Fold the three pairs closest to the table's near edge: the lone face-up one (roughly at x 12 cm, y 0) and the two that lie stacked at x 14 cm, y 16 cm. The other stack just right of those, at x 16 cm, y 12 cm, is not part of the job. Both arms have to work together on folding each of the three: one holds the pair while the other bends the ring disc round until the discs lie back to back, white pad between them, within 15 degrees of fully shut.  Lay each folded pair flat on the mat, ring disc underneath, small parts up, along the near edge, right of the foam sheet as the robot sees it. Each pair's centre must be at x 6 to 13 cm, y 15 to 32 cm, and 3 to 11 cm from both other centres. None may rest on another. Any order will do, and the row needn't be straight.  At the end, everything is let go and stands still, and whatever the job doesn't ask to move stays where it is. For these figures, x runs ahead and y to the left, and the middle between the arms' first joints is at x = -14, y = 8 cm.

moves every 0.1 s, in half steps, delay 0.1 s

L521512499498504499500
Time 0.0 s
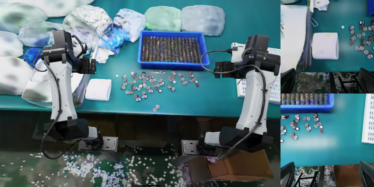C561 R596651362504587549600498495098 L432655369502589546600500496098

L538524498496508498500
L579552492488522497490
L606564482484530497490
L627574476480536499487
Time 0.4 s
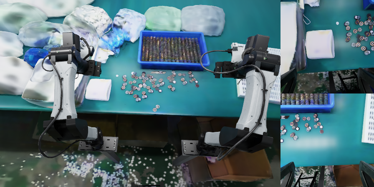C561 R596651362504587549600498495098 L443663369508592538599498484089

L629576476479536501492
L629578476478534505489
L628584479477534507493
L626592483474532512488
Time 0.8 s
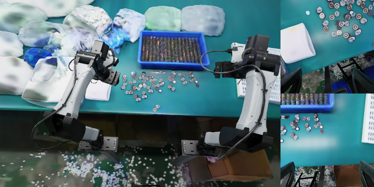C561 R596651362504587549600498495098 L467676364515596523591495459075

L626594483475530515492
L627592481479526516489
L625590480481524517492
L625588480485522517488
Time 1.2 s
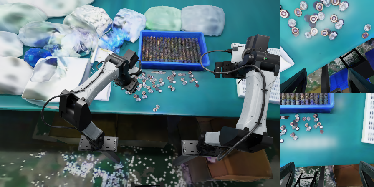C561 R596651362504587549600498495098 L489692360510599506581495442060

L627582485490520517492
L632576488496516513489
L636576490499514511493
L613576490501508507494
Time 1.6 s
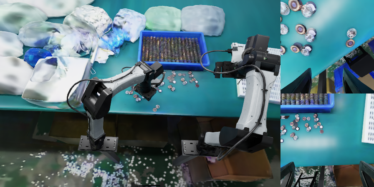C561 R596651362504587549600498495098 L509705357504600500573497432047

L594576490502504505500
L555558491500500504500
L533542496500498504500
L513520500
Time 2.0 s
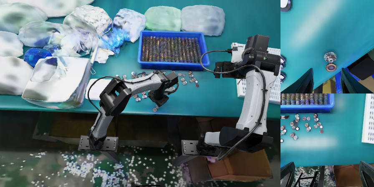C561 R596651362504587549600498495098 L524719354501600498569498428043

L506506501
hold
hold
L498500499499498506500
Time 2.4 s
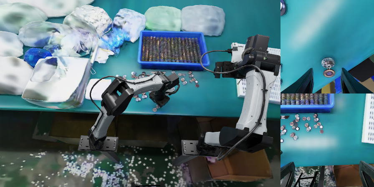C561 R596651362504587549600498495098 L525720354502600499570498428043

L497502496499498506500
L495502496499498506500
L488504492498500508500
L489504495497500505500
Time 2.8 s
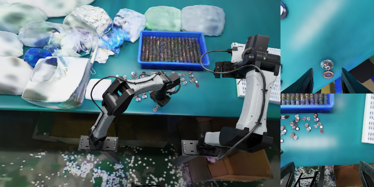C561 R596651362504587549600498495098 L526719354501600500570499429043

L492502498
hold
hold
hold
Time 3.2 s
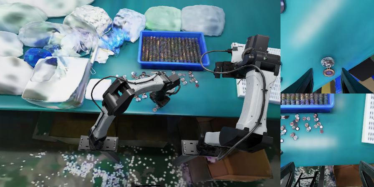C561 R596651362504587549600498495098 L525720354499600499570500429043

hold
L503512499501492498500
L503526495502484496500
L503534495502484496500
L498540495501488498500
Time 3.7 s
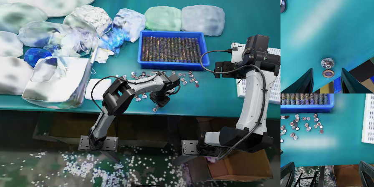C561 R596651362504587549600498495098 L524722353499600499573500432043

L502534496501494498500
L504534497
L500532496
L496530494
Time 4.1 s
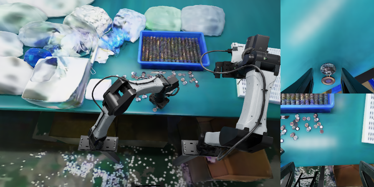C561 R596651362504587549600498495098 L524726353499600499575500434043

L497522492
L500516496
L498516495
L498516495
L499516493
L499516493
